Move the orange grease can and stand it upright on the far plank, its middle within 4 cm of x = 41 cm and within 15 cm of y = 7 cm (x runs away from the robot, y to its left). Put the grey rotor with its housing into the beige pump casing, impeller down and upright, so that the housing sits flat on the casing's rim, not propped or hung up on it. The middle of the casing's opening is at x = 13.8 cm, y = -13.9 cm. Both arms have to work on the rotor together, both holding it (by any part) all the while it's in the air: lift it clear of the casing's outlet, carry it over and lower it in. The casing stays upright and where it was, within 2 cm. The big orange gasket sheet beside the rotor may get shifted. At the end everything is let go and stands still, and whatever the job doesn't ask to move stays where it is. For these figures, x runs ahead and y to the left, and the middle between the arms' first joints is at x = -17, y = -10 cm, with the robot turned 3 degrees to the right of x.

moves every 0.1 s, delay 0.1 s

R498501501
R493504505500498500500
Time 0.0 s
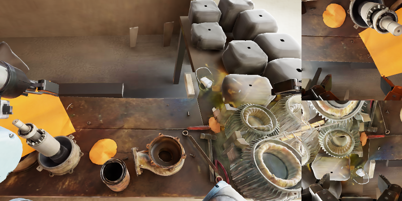C553 R603600333501588547400499504088 L416602333498588547400498500087

R485509511500495500500
R476514517499492500500
R467519522499491500500
R457524524499489500500
R446528525499487500500
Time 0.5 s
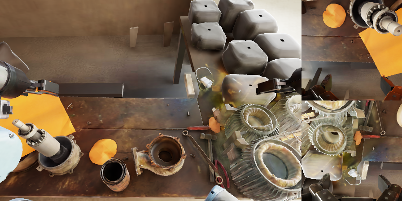C553 R591607341495588547400499492088 L416602333498588547400498500087

R435532524499485500500
R425535521499484500500
R416538515499483500500
R408539507499482499500
R402541497499482499500
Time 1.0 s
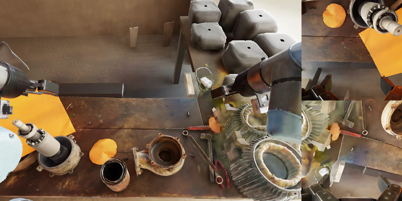C553 R551624348483589542407499464088 L416602333498588547400498500087

R398542486500482499500
R398542475500482500500
R399542464500482500500
R405540455500483500500
R412538447501484500500
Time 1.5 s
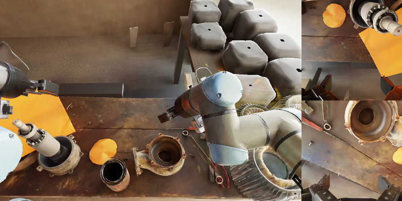C553 R506643332472589536421500439088 L416602333498588547400498500087

R422535442501485500500
R432533440501486501500
R443529442500487501500
R454525446500489501500
R465519454500491500500
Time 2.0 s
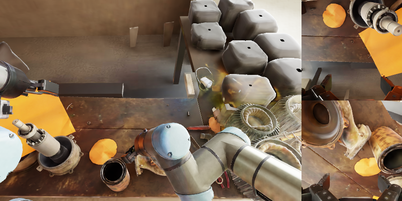C553 R479657306464588530435500424088 L416602333498588547400498500087

R476514465500494500500
R486509479500496500500
R494504491
R499502497
R500500499
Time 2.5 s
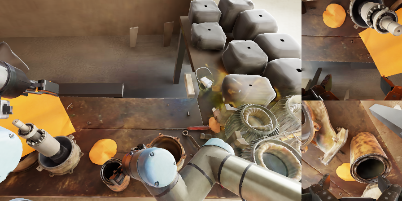C553 R474660299463588529439500421088 L416602333498588547400498500087

hold
hold
hold
R498505502500500500487
R496510503500500500487
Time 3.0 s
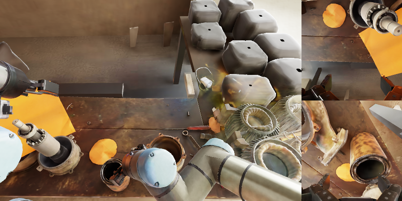C553 R474660298463588529439500421087 L416602333498588547400498500087

R494515505500500500476
R495515504500500500488
R495516504500500500480
R495516503500500500491
R494516504500500500489
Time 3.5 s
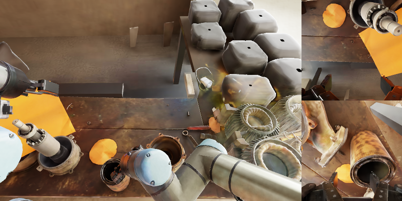C553 R471666301463588529439500421054 L416602333498588547400498500087

R495515504
R495515504500501500494
R495515504
R497511502
R498508502
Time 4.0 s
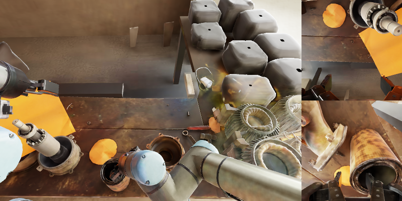C553 R469672303463588529438500422048 L416602333498588547400498500087

R498507501
R497509502500499499494
R497508502500500499494
R498505502500500500460
R499502501500500500460
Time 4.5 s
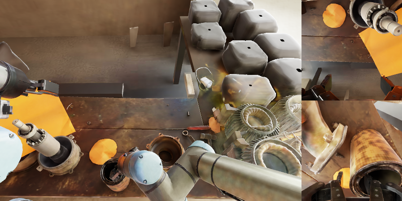C553 R468675303463588529438500422041 L416602333498588547400498500087

R499500500500500500460
R500501500499500500476
R500501500499500500484
R500501501500500500484
R500501500500500500484
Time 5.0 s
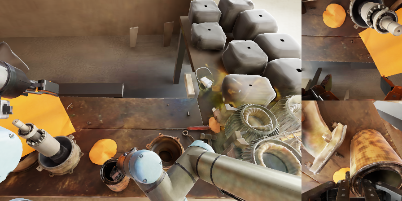C553 R468675303463588529438500421016 L416602333498588547400498500087

hold
hold
hold
hold
R501495500
R501490500
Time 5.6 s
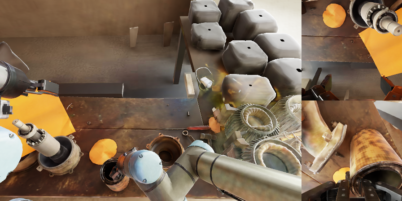C553 R468675303463589528438500421016 L416602333498588547400498500087

R500486500
R498483501
R498483501
R499483501
R499484501
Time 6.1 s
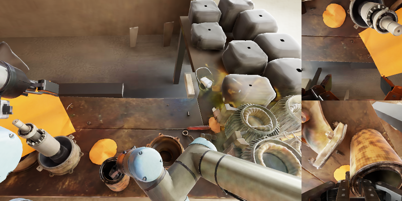C553 R468669303463589528438500421016 L416602333498588547400498500087

R499483501
R498488502
R498493502
R498497502
R499497502
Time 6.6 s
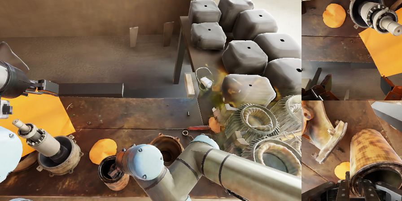C553 R468666303463589528438500421016 L416602333498588547400498500087

R499497501
R499498501
hold
hold
hold
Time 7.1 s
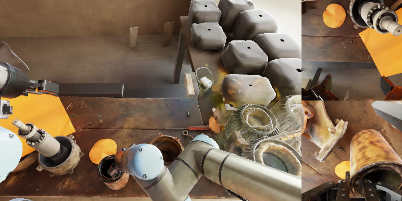C553 R468665303463588529438500421016 L416602333498588547400498500087

hold
R498499509500501500490
R494496535500504500490
R491494572500508500490
R492494605500512499490
R499498628500515499490
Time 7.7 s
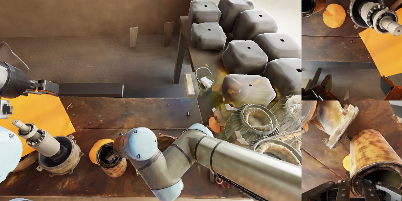C553 R464663331466588533430500429016 L416602333498588547400498500087

R509503639500516499490
R521508639500516500490
R528511624499514500490
R530512599499511500490
R522510563499507500490
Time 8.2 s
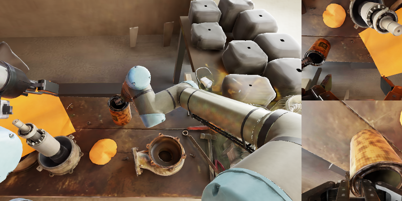C553 R471665384474588539417500445016 L416602333498588547400498500087

R511506528500503500490
R503503506
hold
R501502500
R501502500
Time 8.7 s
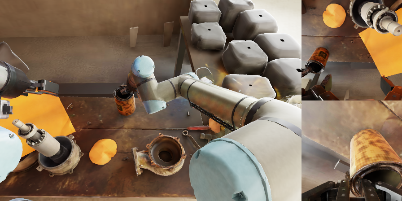C553 R474666391475588540415500447016 L416602333498588547400498500087

R501502500
hold
R500506499
R500510500
R500512500
R500512500
R500512500
R500513500
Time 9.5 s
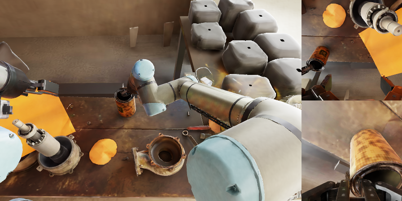C553 R474671391475588540415500447016 L416602333498588547400498500087

R500510500
R500509500
R500506500
R500506500
R500503500
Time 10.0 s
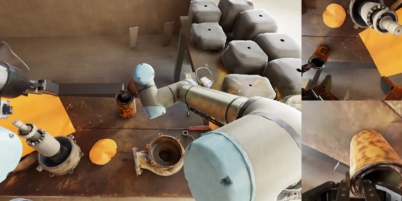C553 R474675391475588540415500447016 L416602333498588547400498500087

hold
R500501500500500500514
R500501500500500500514
R500501500500500500529
R500500500500500500521
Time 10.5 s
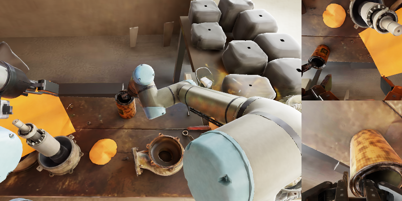C553 R474676391475588540415500447030 L416602333498588547400498500087

R500500500500500500515
hold
hold
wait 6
R500494499500500500507
R501488499500500500507
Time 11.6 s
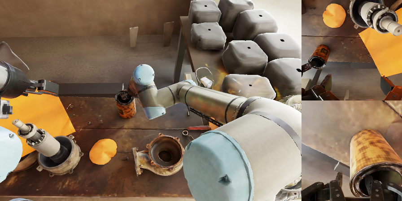C553 R474676391475588540415500447045 L416602333498588547400498500087

R501483498500500500514
R501481499500500500508
R501481499500500500514
R501481500501500500507
R501481499501500500514
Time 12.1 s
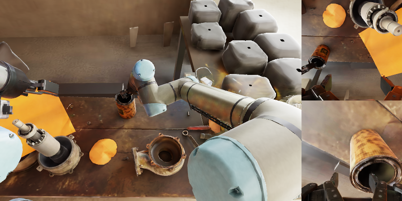C553 R475668390475589539415500447066 L416602333498588547400498500087

R500481499501500500507
R500481499500500500514
R500481499500500500507
R500481499500500500514
R500481499501500500507
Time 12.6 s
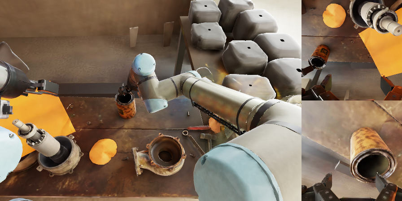C553 R475662389476589539415500447080 L416602333498588547400498500087

R500487499501500500507
R500492499
R499497500
R499497500
R499498500
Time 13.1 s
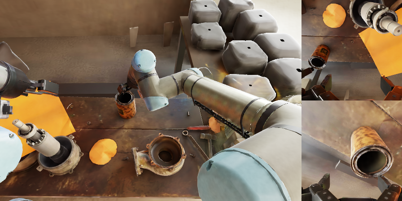C553 R475659389476588540415500447087 L416602333498588547400498500087

R499498500
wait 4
R497499499500500501500
R488498497502498503500
R475496493505496507500
R462494487507493510500
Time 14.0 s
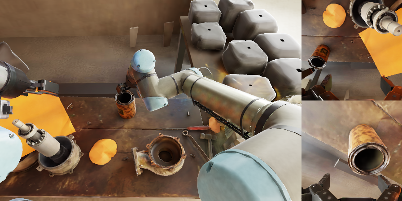C553 R469657387469585542417498444087 L416602333498588547400498500087

R452491480508490512500
R444487473510488514500
R440485464511486516500
R438481455512484517500
R438477446513483518500
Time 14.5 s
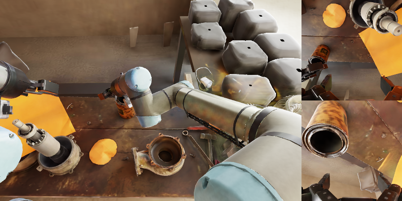C553 R446649374444569546430490429087 L416602333498588547400498500087

R441474437514482518500
R447473429513481519500
R454472424513480518500
R462473422512480517500
R470475421512482515500
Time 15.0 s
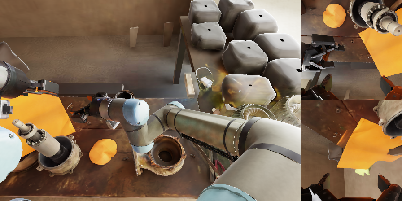C553 R422634338413535534461491408087 L416602333498588547400498500087

R479478425511483513500
R486482432510485511500
R491486443508487509500
R495491456506491507500
R498496472503494504500
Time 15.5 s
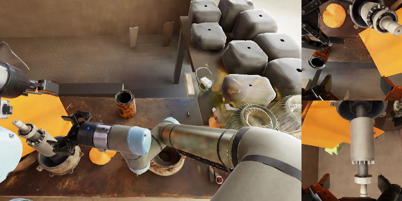C553 R417626311403516519481500402087 L416602333498588547400498500087

R500501488
R500502497
hold
R500502500
hold
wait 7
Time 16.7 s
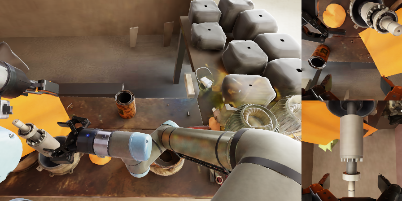C553 R417626309403516517483500401087 L416602333498588547400498500087

R498501500500503500500 L496500496501505499500
R495501501500505500500 L492500491502510499500
R493501501500507500500 L489500488502514498500
R495500501500504500500 L493500492501509499500
R496499500500505500500 L493499492501509499500
R495499501500505500500 L493500491502510499500
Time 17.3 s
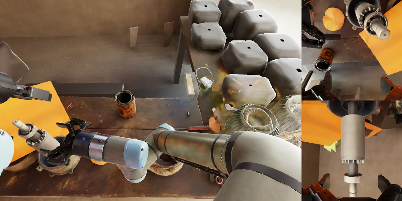C553 R415627310404516524475500403087 L413601330507587548401500514087

R493500501500507500500 L489500488502514498500
R495499501500504501500 L493500492502509499500
R496500500500504501495 L493500492501509499494
R495499501500505500495 L493499491502510499495
R493500501500507500495 L489500488502514498495
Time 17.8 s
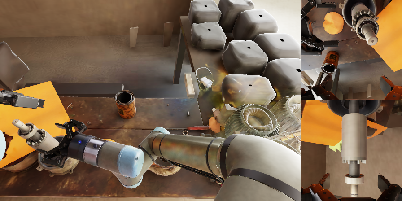C553 R413627310407516532467500406082 L409601325518586549405501532082

R495499501500505500500 L493499493502509499500
R495500501500504500500 L492499493501509499500
R495499501501505500500 L492499491502511499500
R493500501500507500500 L489499488502514498500
R496500500500505501500 L493500492502509499500
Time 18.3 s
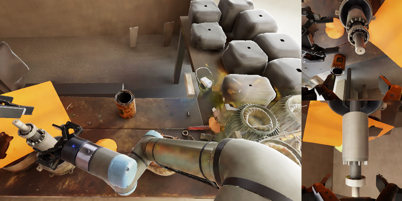C553 R410627310411516542458500409082 L405601320529583547413502550082

R495500500500504500500 L493499492501509499500
R495500501500505500500 L492499491502511499500
R493500501500506500500 L489499488502514498500
R495500501500505501500 L493500492502509499500
R494500501500506500494 L493500492502511498494
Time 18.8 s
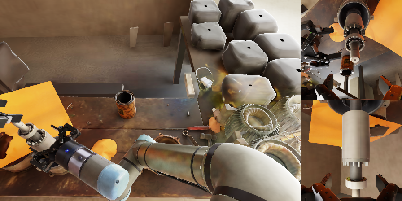C553 R408628310414516548451500413082 L402601316538582544422502563082

R492499501500508500494 L493500491503516498494
R493499500500506500494 L493500493502513498494
R494500501500507500500 L495503494502511499495
R493501502500509500500 L495506493501510499495
R491501502500512500493 L495510493502512499489
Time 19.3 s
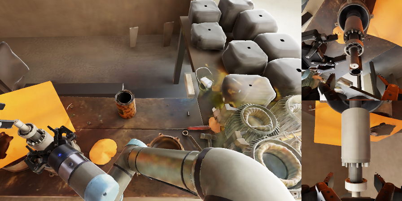C553 R405628311421516560440500420076 L399603312548579537437502578071

R491501502500510501493 L498512496501508499493
R494500502500506500494 L500509499501504499494
R494500503500503500495 L502510500500503499494
R495500503500502500495 L502510501501503499495
R494500503500503501494 L503511501500504500494
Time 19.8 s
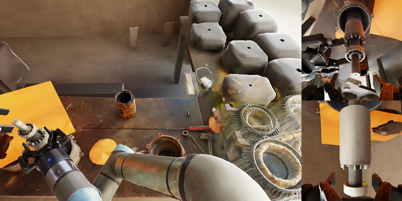C553 R402629312426516566433500425064 L399607312552578535443501582059

R495500503500503500493 L502509501501504500494
R495500503500503500493 L503509501500504500494
R495500504500502500494 L502509501500503499494
R496500503 L502507501500503499500
R496500503500502500493 L502507501501502499494
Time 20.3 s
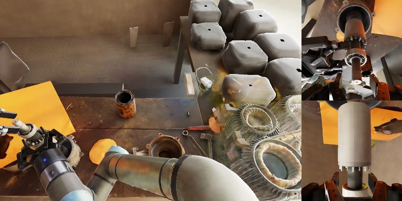C553 R400629313429516569430500428057 L400610312554578532448501585053

R497500503500502500493 L502507501501502500494
R496500503500502500493 L501506501500502500495
R497499502 L501504500
R497499502500502500500 L501505500500502500500
R498499502 L501504501
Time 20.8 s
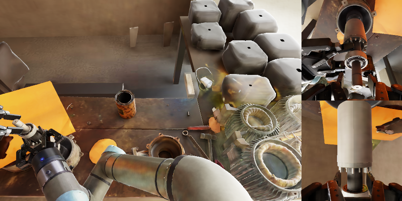C553 R399629314431516571428500430050 L401613312555577531450500587047

R498500502 L501504500
R498500501500501500493 L501503500500501499494
R498500502500501500493 L501503500500502499494
R498499502500501501494 L501503501500502500495
R498499502 L501502501
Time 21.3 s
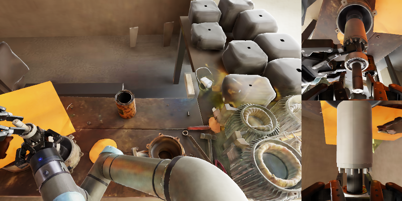C553 R399630315432516572427500431043 L401614312556577530452501588041

R499499502 L501503501
R499499502500501500500 L501503500500501499500
R499499502 L501503500
R498499502 L501503500
R498500501500501500500 L501502500500501500500
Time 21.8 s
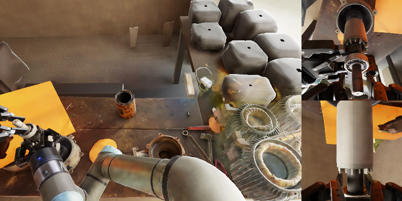C553 R398629316433516572427500432043 L402615313557577530453501588042

R498500501 L501503500
R498500501 L501503500500502500500
L500503501
L500502500
hold
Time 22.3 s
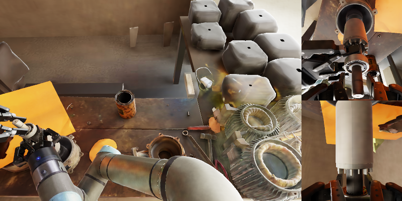C553 R397629316433516573426500433043 L402616313558577529455501589042

hold
hold
R500500500500501500495 L499501500500500500487
R500500499500501500495 L498501500500500500487
L497501500500500500488
R500500499 L497500500
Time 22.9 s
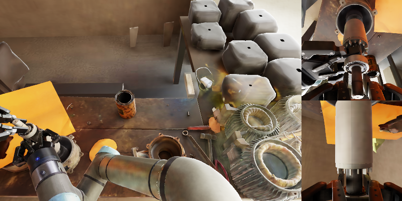C553 R397629316434516574426500433038 L401617313558577529455501589029

L498499500500500500495
L499499500501500500495
L500499500501500500495
hold
hold
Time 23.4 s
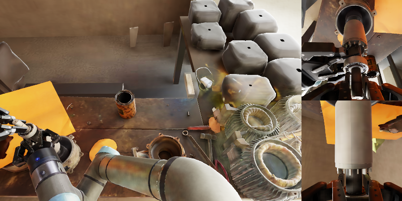C553 R397629316434516574426500433038 L401616313558576529455500589024

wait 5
R500500500500500500492
R500500500500500500492
R500500500500500500489 L500500500500500500493
L500500500500500500493
R500500499500500500470 L500500500500500500477
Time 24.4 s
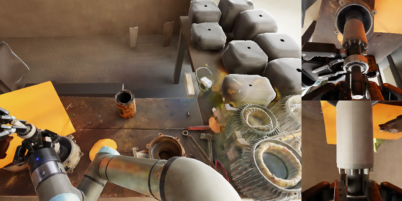C553 R398629316434516574425500433031 L401616313557576529455500589020

R500500500500500500470 L500500500499500500480
R500500500500500500470 L500500500499500500480
L500500500500500500480
hold
hold
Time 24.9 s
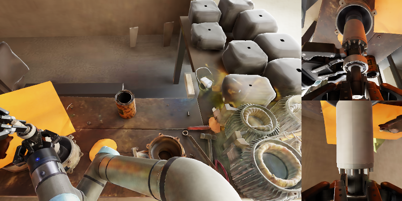C553 R398629316434516574425500433031 L401616313557576529455500589020

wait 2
R500498500
R500497500 L500499501
R500495500
R500494500 L500498501
R500492500 L501498501
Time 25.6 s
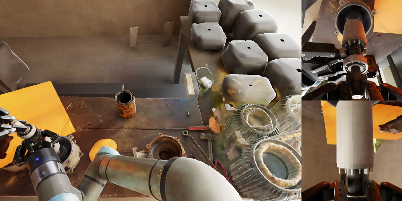C553 R398629316434516574425500433031 L401616313557577529455500589020

R500491500 L501497501
R500490500 L501497502
R500490499 L501497501
R500489500 L501496501
R500489499 L501496501
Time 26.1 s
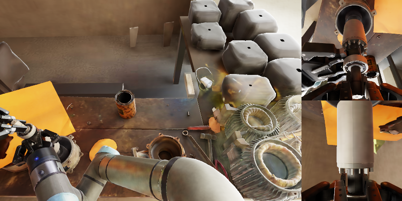C553 R398629316435517574425501433031 L401616313557577529455500589020

R500488499 L501495501
R501487500 L501495502
R501486500 L501494502
R501486500 L501493502
R501485500 L501492502
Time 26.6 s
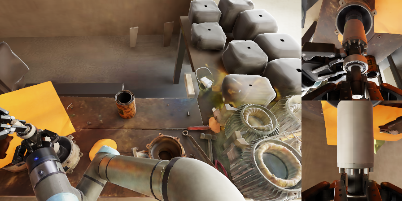C553 R398629315435518573425501433031 L401616313557577528455501589020

R500484500 L501491502
R500483500 L501491502
R500483501 L500490502
R501483500 L501490502
R500482500 L501490502
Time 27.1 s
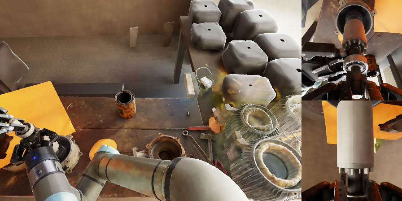C553 R398627315434518573425501433031 L401613312557577528455501589020

R501482501 L501490502
R500482501 L501489502
R501482500 L501489502
R501482500 L501489502
R502482501 L502490502
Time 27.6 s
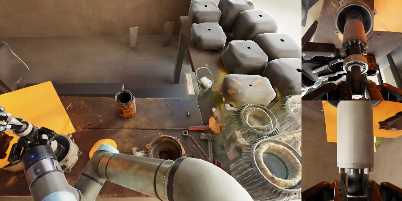C553 R398624315434518573426501433031 L401611312557577528455501589020

R502482501 L502490503
R503482501 L503490503
R503482501 L503490503
R504483501 L504490502
R505483501 L505490502
